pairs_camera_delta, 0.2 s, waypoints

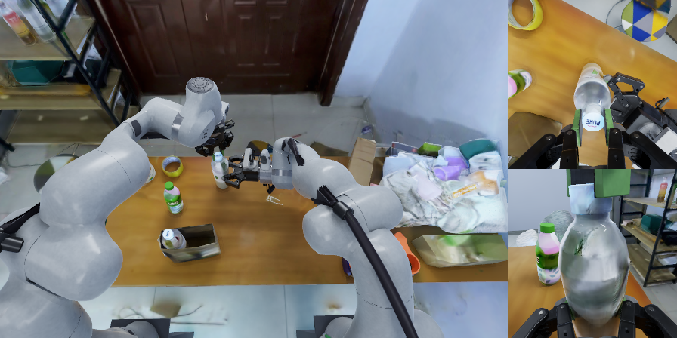R -139 5 1112, -99 -5 16, 12 -88 47, 49. L -132 -55 1008, 0 46 89, 89 -41 21, 30. Camera 1108, 2 -48 -88

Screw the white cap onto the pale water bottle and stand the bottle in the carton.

R: position x=+1 y=-1 z=+0 rotation rx=-0.2 ry=+0.0 rz=+0.3 grip=-19 | L: position x=+3 y=+5 z=+5 rotation rx=-0.6 ry=+24.9 rz=+48.6 grip=-10
